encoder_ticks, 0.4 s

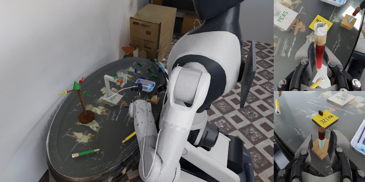R joints -70 -18 -13 -102 -43 18 -49, 228 -171 94, 69 70 -21, 71 -70 0, 30. L joints 95 -43 -45 -123 63 -8 -27, 288 45 172, 41 -70 -58, -86 -50 0, 16. Camera -47 700 958, 34 -64 -69, -89 -47 0
1246,1841,1897,885,1555,2258,1493,30,3126,1561,1541,653,2761,1962,1742,16

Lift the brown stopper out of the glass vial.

1256,1820,1904,891,1559,2260,1512,30,3126,1561,1541,653,2761,1962,1742,0
